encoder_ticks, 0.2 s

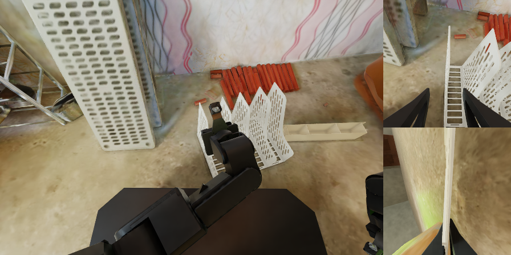R joints -43 59 119 -74 -3 75 16, 132 -533 193, -74 -39 -55, 49 25 -84, 3. L joints 8 11 -54 84 -22 73 -69, 472 -27 283, 67 22 -71, 33 -95 2, 45. Torso joints 320. Base. Camera 219 28 771, 48 2 -88, 1 -100 -2
1556,2721,3400,1201,2016,2898,2226,3,2138,2174,1429,3007,1796,2876,1267,45,320,0,0,2048

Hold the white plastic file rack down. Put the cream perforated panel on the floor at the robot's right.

1606,2672,3396,1260,2024,2900,2216,0,2138,2174,1429,3007,1796,2876,1267,45,320,0,0,2048
